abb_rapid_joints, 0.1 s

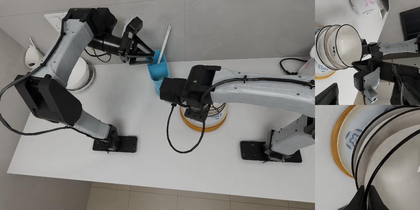R joints 73 93 80 -77 14 3, 119 -50 152, 23 -9 -97, 91 -32 25, 6. L joints -8 89 86 -88 70 20, 237 116 303, -14 -93 -35, -35 -28 89, 65. Camera -114 -9 727, 39 18 -90, 8 -98 -16
T_ROB_R: MoveAbsJ [73.4,93.5,79.5,-77.4,14.1,3.2], vmax, fine, tool0;
T_ROB_R: g_MoveTo 6.1;
T_ROB_L: MoveAbsJ [-8.3,89.5,85.8,-88.2,69.8,19.6], vmax, fine, tool0;
T_ROB_L: g_MoveTo 65.2;

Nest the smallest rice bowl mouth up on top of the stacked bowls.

T_ROB_R: MoveAbsJ [73.0,94.4,77.8,-74.4,13.1,3.3], vmax, fine, tool0;
T_ROB_R: g_MoveTo 0.0;
T_ROB_L: g_MoveTo 65.0;
